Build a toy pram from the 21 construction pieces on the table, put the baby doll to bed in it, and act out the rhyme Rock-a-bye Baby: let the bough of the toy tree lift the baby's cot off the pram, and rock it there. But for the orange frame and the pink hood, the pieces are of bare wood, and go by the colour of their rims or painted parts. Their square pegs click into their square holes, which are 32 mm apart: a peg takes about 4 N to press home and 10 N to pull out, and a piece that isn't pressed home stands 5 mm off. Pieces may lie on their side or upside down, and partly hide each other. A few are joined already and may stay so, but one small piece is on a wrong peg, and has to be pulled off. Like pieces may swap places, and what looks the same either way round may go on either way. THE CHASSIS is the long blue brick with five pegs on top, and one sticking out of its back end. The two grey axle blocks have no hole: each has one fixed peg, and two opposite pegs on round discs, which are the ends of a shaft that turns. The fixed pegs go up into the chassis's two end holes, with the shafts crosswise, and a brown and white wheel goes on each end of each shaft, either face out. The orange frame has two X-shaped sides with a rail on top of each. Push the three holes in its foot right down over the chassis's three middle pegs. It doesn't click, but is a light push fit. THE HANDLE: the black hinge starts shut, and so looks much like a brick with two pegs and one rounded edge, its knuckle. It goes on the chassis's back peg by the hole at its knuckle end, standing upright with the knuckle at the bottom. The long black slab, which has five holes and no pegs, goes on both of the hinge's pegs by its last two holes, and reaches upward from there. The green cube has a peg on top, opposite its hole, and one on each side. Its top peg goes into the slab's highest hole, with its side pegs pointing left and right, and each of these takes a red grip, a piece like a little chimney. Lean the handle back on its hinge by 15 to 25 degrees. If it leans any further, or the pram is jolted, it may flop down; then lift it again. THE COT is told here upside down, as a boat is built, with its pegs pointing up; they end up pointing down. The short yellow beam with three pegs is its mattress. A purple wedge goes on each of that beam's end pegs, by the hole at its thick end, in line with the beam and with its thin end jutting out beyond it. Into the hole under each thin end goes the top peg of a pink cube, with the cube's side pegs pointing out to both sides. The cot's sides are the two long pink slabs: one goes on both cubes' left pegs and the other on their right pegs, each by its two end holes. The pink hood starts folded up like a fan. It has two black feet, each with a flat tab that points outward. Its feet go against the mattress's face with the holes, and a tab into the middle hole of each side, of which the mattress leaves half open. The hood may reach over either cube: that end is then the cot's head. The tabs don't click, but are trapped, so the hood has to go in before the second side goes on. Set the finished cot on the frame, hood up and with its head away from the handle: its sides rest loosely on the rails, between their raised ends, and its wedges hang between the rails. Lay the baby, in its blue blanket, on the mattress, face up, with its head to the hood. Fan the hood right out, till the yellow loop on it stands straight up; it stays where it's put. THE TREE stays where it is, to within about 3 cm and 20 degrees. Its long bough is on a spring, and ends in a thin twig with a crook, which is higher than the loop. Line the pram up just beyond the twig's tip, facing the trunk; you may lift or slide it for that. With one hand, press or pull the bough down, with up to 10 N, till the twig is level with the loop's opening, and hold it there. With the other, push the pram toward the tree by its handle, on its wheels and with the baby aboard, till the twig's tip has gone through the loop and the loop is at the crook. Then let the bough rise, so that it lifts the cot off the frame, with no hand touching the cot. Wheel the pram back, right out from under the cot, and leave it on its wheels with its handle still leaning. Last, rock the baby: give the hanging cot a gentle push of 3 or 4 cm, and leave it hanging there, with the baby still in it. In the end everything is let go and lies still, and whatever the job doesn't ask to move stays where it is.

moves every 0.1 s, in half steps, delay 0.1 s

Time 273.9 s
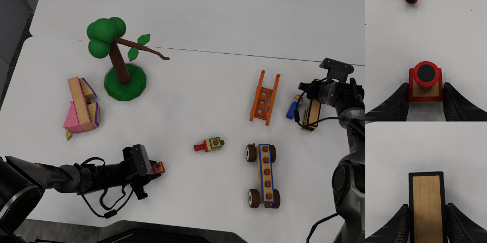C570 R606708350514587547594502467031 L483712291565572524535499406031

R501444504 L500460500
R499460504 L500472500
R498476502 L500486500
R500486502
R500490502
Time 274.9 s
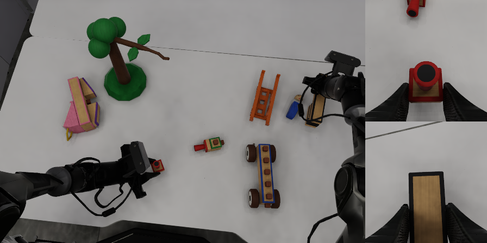C570 R607700351514587548594503467031 L483706291565572524535499406031

hold
hold
hold
hold
R490478500 L508484509502500498490
R482454499502498498490 L513468518503502495490
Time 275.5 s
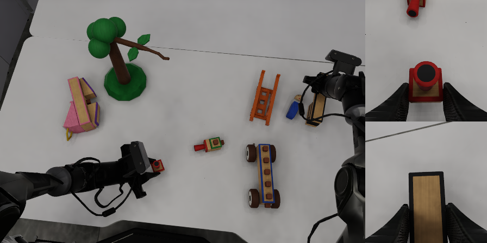C570 R607699351514587548594503467031 L483706292565572524535499406031

R455426497508496497490 L533460543508510489490
R431410497513494494490 L549460565513516482490
R407404489515490494490 L559466580515522477490
R396406482517490493490 L561474579514526475490
R390406473521488495490 L552482575512528476490
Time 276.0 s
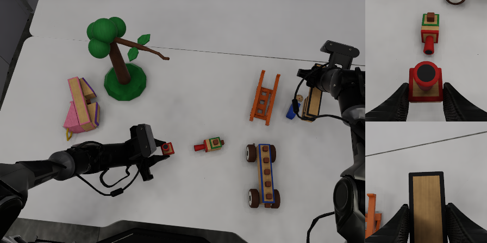C570 R595683349514583553596503471031 L492698304574563524527505404031

R389404467522488497490 L545486568511528478490
R386412458522486497490 L532494560509528480490
R383422450522484498490 L525498553509528482490
R377448439518482499490 L515502530504520489490
R374468431514480502490 L508506509501512494490
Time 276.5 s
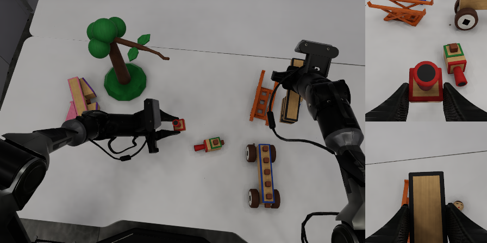C570 R571664341510575565598504481031 L499695319585550515511512401031

R377508427506478501490 L503508495497504496490
R381538426500476502490 L501508494
R391570426492476499490 L501508496
R399590427488478498490 L501508496
R409600425483478497490 L501506496
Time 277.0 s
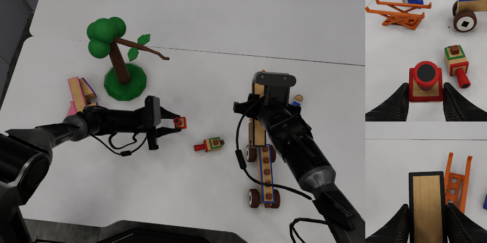C570 R547668325499575566600505496031 L500695320586549513508512401031

R417606422483478497490
R428608418481478495490
R435612413479478495490
R448606417479480493490
R459596423481482495490
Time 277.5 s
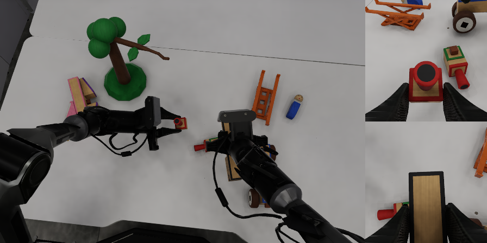C570 R531687308492583555599502510031 L500695320587548513508511401031

R482582450487488496490
R498570474491494497490
R504548489
R503530493
R503518495
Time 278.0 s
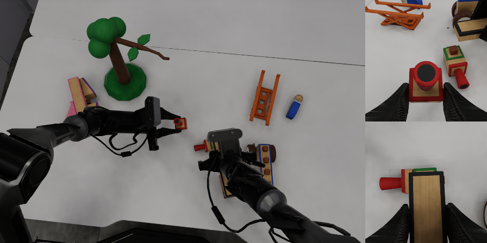C570 R528699301491587549599501516031 L500695319587548512508511401031

R503516495
R505516495
R505516495
R505514495
R503510495
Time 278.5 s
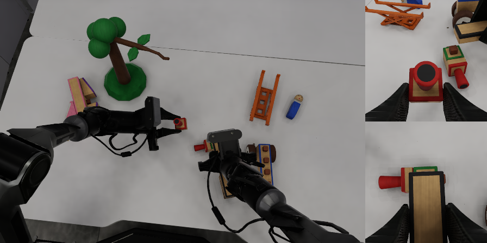C570 R528701300491587549599501517031 L500695319587548512508511401031

R502504498
hold
hold
hold
R498502511
R495504519502498502490
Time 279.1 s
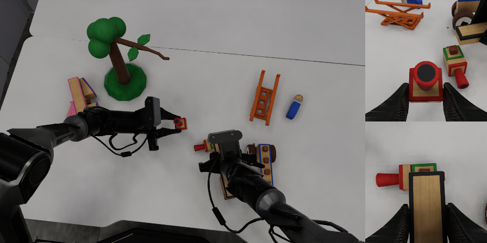C570 R528702300491587548599501517031 L500695319587548512508511401031

R492506528
R489500530
R488498528
R491502520
R494506513502498502490
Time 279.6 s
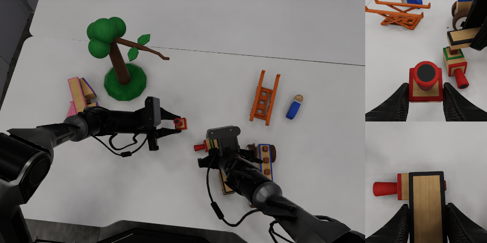C570 R528704303491587548599501517031 L500695319587548512508511401031

R495506509
R497506509
R497506507
R499504504
hold
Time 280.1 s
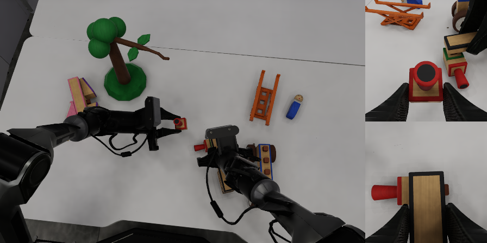C570 R527706305490587549598501518031 L500695319587548512508511401031

hold
hold
hold
R500502500
R500506500
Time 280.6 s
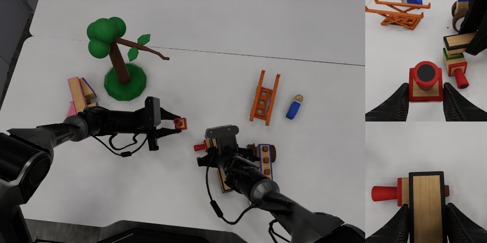C570 R527706305490587549598502518031 L500695319587548512508511401031

R500508500
R500510500
R500508500
R500504500
hold
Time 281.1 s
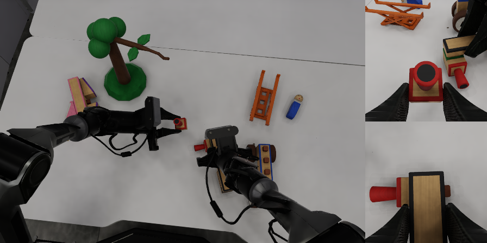C570 R527707305489586549598502518031 L500695319587548512508511401031

hold
hold
R503508495496500499490
R505516491
R508522489493500497490
R510528486493502495490
